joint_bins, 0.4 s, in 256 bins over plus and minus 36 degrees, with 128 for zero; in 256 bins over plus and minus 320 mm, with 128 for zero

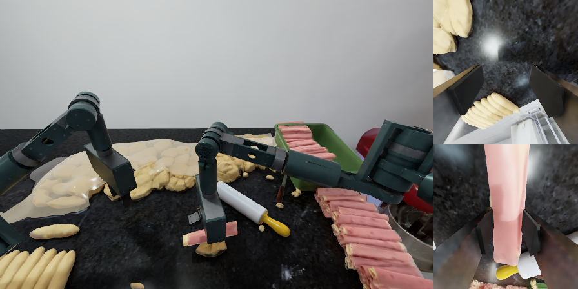R joints -9 102 12 -62 75 98 -32, 446 23 77, 1 -1 -100, 97 25 0, 31. L joints -144 -72 141 -108 -61 122 -29, 503 279 153, 0 1 -100, -64 -77 -1, 56. Torso joints 28. Base. Camera 100 0 601, 83 1 -55, 1 -100 0

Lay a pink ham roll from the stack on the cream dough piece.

124 128 125 128 126 124 128 87 128 128 128 128 128 128 128 178 128 128 128 128
